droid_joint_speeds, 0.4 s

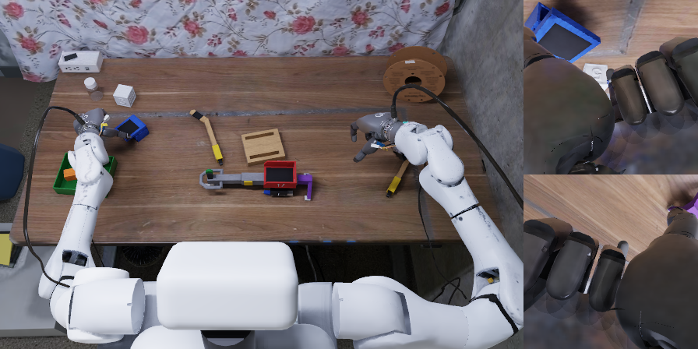R joints -63 -72 9 -121 -15 -4 49, 507 -297 218, -5 6 -100, -100 4 6, 56, tips -61 -129 237, -58 -197 237, -23 -145 131, -4 -146 130, 13 -153 123. L joints 43 36 10 -87 45 29 -22, 656 440 77, 19 -18 -96, 67 75 0, 92, tips -75 120 217, -77 230 215, -29 158 121, -10 158 117, 5 162 110. Camera -166 -42 1252, 50 1 -87, 1 -100 0

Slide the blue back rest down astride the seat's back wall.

[-0.01, 0.04, 0.08, 0.00, -0.15, 0.23, 0.02, 0.37, 0.000, 0.000, 0.000, 0.000, 0.000, 0.000, 0.000, 0.000, 0.000, 0.000, 0.000, 0.000, 0.000, 0.000, 0.000, 0.00, 0.00, 0.00, 0.00, 0.00, 0.00, 0.00, 0.00, 0.000, 0.000, 0.000, 0.000, 0.000, 0.000, 0.000, 0.000, 0.000, 0.000, 0.000, 0.000, 0.000, 0.000, 0.000]
